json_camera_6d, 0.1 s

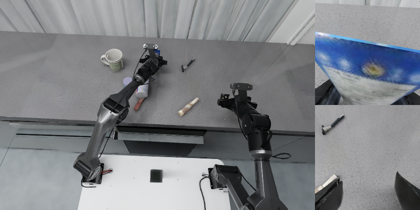R 310 -33 725, 4 -41 91, 100 9 0, 60. L -17 -262 972, 6 -43 90, 100 8 -3, 44. Camera 795, 2 -48 -88
{"right": {"position": [0.310, -0.033, 0.725], "rotation": [0.085, -0.909, -0.407, 0.996, 0.094, -0.002], "gripper": 0.060}, "left": {"position": [-0.017, -0.262, 0.972], "rotation": [0.057, -0.901, -0.431, 0.997, 0.077, -0.028], "gripper": 0.044}}

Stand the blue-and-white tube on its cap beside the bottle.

{"right": {"position": [0.306, -0.034, 0.733], "rotation": [0.099, -0.919, -0.383, 0.995, 0.103, 0.012], "gripper": 0.061}, "left": {"position": [-0.020, -0.250, 0.988], "rotation": [0.060, -0.921, -0.385, 0.998, 0.068, -0.008], "gripper": 0.000}}
